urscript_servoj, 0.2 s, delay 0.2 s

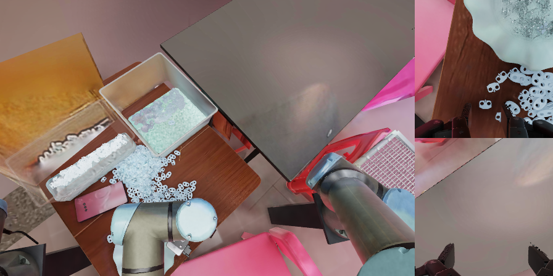R joints 44 -126 110 -96 -71 -40, 375 -570 468, 47 -1 -88, 3 100 0, 88. L joints -7 -70 119 -140 -90 -51, 72 -11 48, 0 1 -100, 71 71 0, 38. Camera 81 3 793, 31 -13 -94, -17 -98 8
servoj([0.7644, -2.1993, 1.9233, -1.6707, -1.2400, -0.6948]) # right
rq_move(0) # right
servoj([-0.1169, -1.2213, 2.0846, -2.4453, -1.5763, -0.8922]) # left
rq_move(144) # left

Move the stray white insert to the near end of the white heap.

servoj([-0.0987, -1.3874, 1.9950, -2.1874, -1.5772, -0.8824]) # left
rq_move(1) # left
